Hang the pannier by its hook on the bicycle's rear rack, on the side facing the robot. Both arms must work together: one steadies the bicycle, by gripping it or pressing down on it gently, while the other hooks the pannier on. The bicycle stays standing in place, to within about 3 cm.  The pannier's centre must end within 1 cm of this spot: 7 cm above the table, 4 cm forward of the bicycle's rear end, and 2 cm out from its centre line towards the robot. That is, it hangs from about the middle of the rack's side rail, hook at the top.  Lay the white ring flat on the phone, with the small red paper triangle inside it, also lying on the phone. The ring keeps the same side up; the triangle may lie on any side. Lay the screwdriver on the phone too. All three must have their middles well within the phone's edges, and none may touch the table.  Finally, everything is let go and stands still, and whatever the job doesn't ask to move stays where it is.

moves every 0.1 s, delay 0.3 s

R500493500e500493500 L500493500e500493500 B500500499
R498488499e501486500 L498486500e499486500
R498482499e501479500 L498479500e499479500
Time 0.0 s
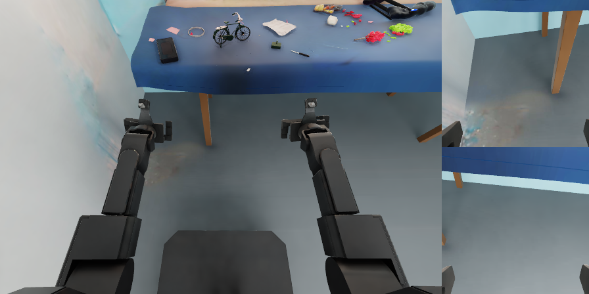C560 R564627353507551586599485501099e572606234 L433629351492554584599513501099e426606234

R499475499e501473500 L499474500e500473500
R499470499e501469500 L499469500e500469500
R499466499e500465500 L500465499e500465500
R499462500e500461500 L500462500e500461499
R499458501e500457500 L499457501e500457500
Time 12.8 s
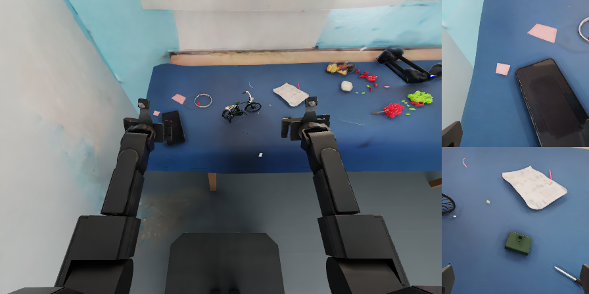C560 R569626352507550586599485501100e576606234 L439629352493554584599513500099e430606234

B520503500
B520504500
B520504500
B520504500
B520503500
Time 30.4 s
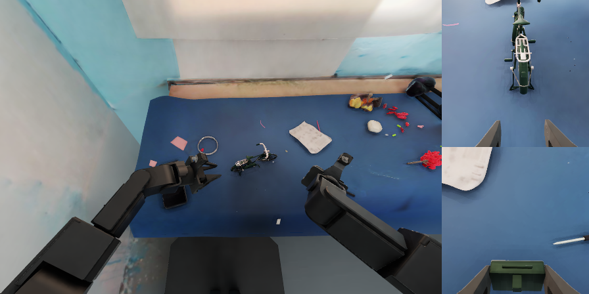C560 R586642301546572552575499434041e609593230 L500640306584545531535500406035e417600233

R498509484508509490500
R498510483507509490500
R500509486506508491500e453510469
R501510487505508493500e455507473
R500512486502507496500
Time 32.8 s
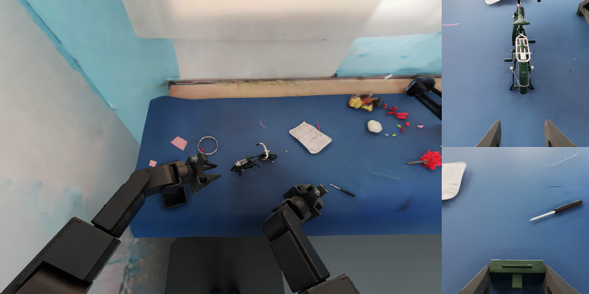C560 R583650292576536553557501418041e569608206 L500640306584545531535500406035e417600233

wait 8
R500498500500500500532 L504502501
R500498500500500500532 L508504503
R498494499499498502535 L513507503
R496490498498495504517 L515507504
R494479497497491505509 L520506503
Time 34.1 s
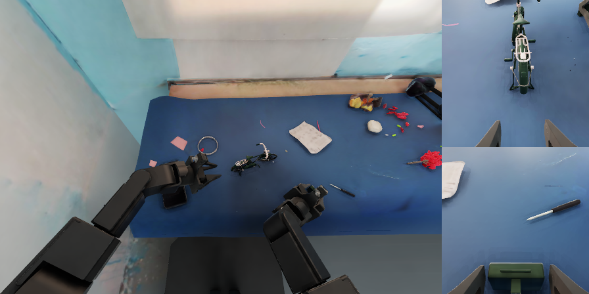C560 R583650292577536553557500418059e570607205 L500641306584545531535500406035e417600233

R492470498497488506500 L520505503499499498500
R493469502498484507500 L518505503
R496472502498481506500 L518506502
R500478503499480502500e543480492 L519506503
R499484503500479501500e536479489 L519506503500499499500
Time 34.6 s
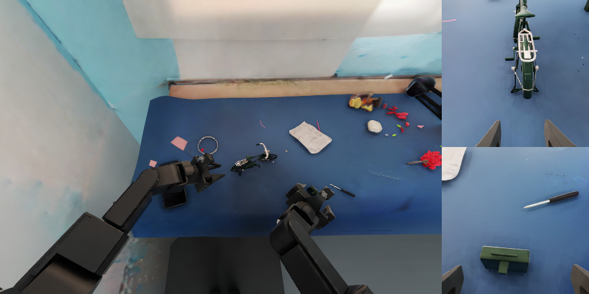C560 R581648288566550556565498424085e581605203 L504645308583546532536500407035e420601235

R497493498499481502500 L519505503
R502490501499480500500 L519506501
R505489502499479499500 L518505502
R500490502499479501500 L517504502
R500491500499480501500 L513501501
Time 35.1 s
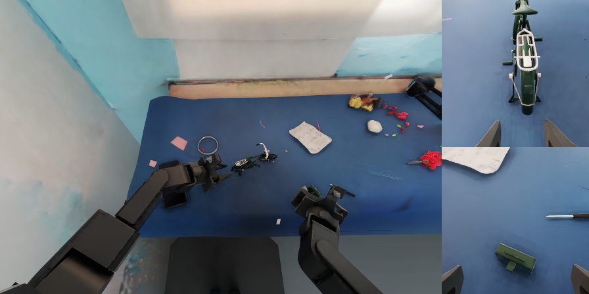C560 R581643288542555572587498451085e601595200 L510648310582546533537501407035e425603237

R501491501499479500500 L510499500
R502491501499479500500 L508498500
R503492500498479500500 L507498500
R503492501498480500500 L508498499
R503493501499480499500e526468513 L508498499
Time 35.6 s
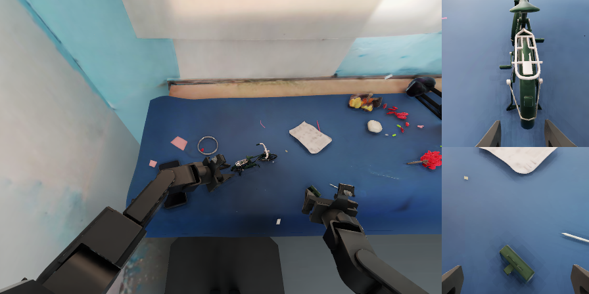C560 R582641288514558581599497485085e620581201 L512650311582546533537501407035e427603239

R503496501499480499500 L508497499
R506498501498481499500 L508498500
R511500502497481498500 L508497500
R511499505498480497500 L508498500
R510499506499481498500 L508497499
